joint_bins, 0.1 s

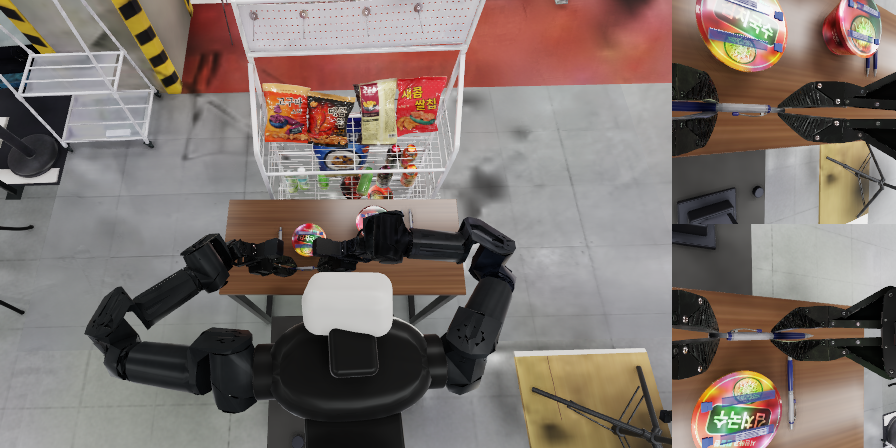R joints -63 -35 78 -124 -60 67 5, 308 61 116, 3 53 -85, 100 -6 0, 5. L joints -37 72 -62 -124 27 28 -44, 313 150 100, -2 -60 -80, -100 3 1, 8. Camera -11 23 1354, 35 -1 -94, -6 -100 -1

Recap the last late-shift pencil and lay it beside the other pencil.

128 127 129 128 129 127 129 0 128 128 128 128 128 128 128 0
